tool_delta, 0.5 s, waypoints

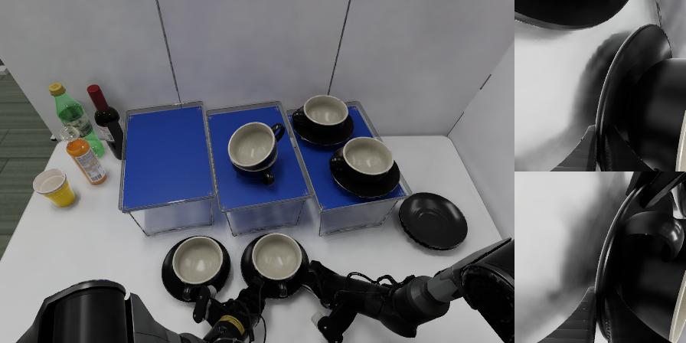R 98 702 247, -63 63 44, -52 -77 36, 5. L 3 704 222, 39 62 69, 32 -79 53, 6. Camera 732, 0 79 61, 100 0 0

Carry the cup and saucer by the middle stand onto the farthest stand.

R501510488497500499495 L500513488496500498494
